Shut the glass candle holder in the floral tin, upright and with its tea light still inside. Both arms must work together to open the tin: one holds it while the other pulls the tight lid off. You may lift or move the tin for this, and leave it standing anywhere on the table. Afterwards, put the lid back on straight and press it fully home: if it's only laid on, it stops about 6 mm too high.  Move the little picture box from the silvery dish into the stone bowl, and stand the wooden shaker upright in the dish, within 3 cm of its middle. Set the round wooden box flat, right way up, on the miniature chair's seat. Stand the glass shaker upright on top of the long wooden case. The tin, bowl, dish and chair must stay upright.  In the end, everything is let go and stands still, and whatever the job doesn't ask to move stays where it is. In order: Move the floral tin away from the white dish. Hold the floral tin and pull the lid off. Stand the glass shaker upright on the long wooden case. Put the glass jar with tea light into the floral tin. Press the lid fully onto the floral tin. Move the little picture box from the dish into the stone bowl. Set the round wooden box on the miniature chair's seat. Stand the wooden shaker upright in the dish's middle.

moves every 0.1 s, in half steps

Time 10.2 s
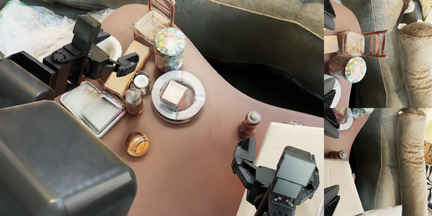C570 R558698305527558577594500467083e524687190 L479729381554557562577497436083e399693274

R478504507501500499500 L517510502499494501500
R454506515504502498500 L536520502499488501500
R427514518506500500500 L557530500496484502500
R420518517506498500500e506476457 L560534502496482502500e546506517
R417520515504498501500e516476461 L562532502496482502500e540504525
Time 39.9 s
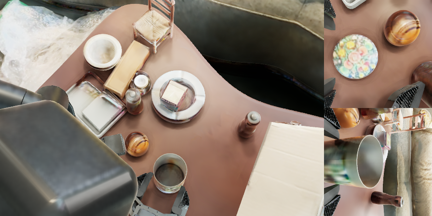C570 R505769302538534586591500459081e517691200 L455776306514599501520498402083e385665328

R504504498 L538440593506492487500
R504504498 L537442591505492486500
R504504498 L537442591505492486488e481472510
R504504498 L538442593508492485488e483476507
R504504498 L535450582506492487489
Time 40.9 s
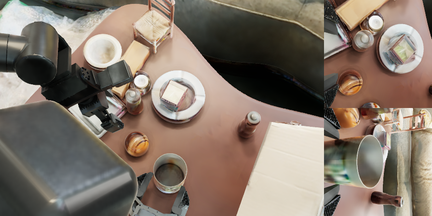C570 R505769302538534586591500459081e517691200 L472754344535593511531499405070e380653334

R504504498 L514488542502496494500
R504504498 L509492532504496496500
R504504498 L508500524
R504504498 L505506518501498496500
R504504498 L507508517
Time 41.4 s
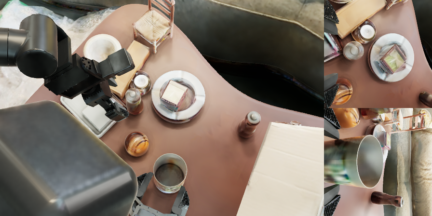C570 R505769302538534586591500459081e517691200 L474754351538591513534500406070e381653334

R504504498 L504508514
R504504498 L502510513501498499500
R504504498 L503508511e498510493
R504504498 L502508510500498497500
R504504498 L503504505
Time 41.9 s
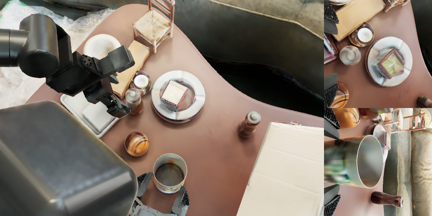C570 R505769302538534586591500459081e517691200 L475755354539591514535500406070e381655334

R504504498
R504504498
R504504498
R504504498
R504504498
R504504498
R504504498
R504504498 L510522501
R504504498 L517540502
R504504498 L514534496
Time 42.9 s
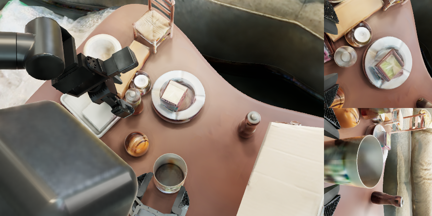C570 R505769302538534586591500459081e517691200 L477759355540590515535500406070e384657334

R504504498 L508530497
R504504498 L511528502
R504504498 L511528499
R504504498 L510522498
R504504498 L506516500
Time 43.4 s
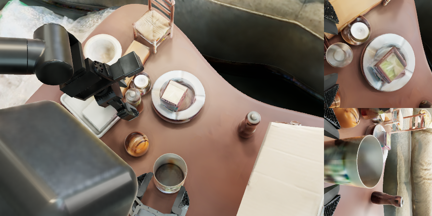C570 R505769302538534586591500459081e517691200 L480766355540591515535500406070e388661333

R504504498 L503514500
R504504498 L504514498
R504504498 L506516500
R504504498 L506516500
R504504498 L503512500
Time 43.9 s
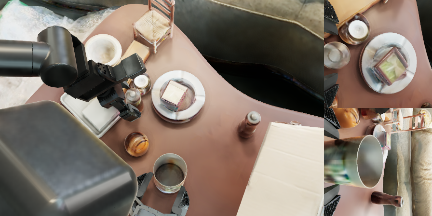C570 R505769302538534586591500459081e517691200 L482769355540591515535500406070e390662333

R504504498 L501506499500500500460
R504504498 L501502499500500500460
R504504498 L499500499500500500461
R504504498 L499500499500500500477
R504504498 L499502499500500500485
